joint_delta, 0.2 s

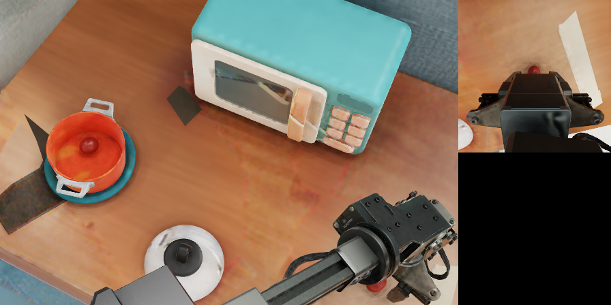R joints -25 21 9 0 59 -10, 322 -150 47, 0 0 -100, -26 -96 0, 31. Camera 82 -108 768, 36 20 -91, 49 -87 0

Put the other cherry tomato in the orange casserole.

R500500500500499500501
